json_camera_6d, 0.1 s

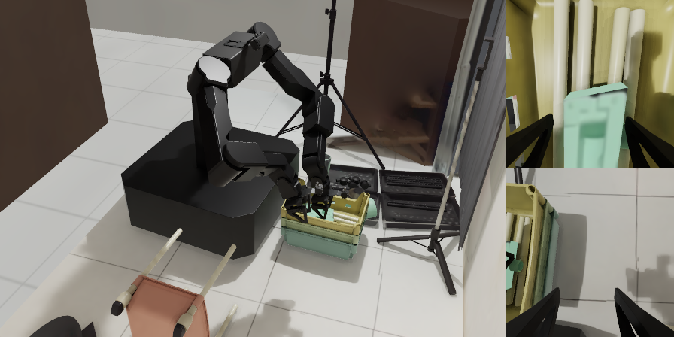R 186 163 1722, 46 79 40, -27 55 -79, 56. L 294 170 1986, 23 83 50, -35 55 -75, 76. Base. Camera 1403, 0 -83 -56
{"right": {"position": [0.186, 0.163, 1.722], "rotation": [0.846, -0.254, -0.468, -0.269, 0.555, -0.787], "gripper": 0.056}, "left": {"position": [0.294, 0.170, 1.986], "rotation": [0.905, 0.000, -0.424, -0.354, 0.552, -0.755], "gripper": 0.076}, "base": [0.000, 0.000, 0.000]}

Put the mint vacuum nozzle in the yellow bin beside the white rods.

{"right": {"position": [0.186, 0.163, 1.722], "rotation": [0.846, -0.254, -0.468, -0.269, 0.555, -0.787], "gripper": 0.057}, "left": {"position": [0.298, 0.138, 1.968], "rotation": [0.890, -0.053, -0.452, -0.345, 0.568, -0.747], "gripper": 0.076}, "base": [0.000, 0.000, 0.000]}
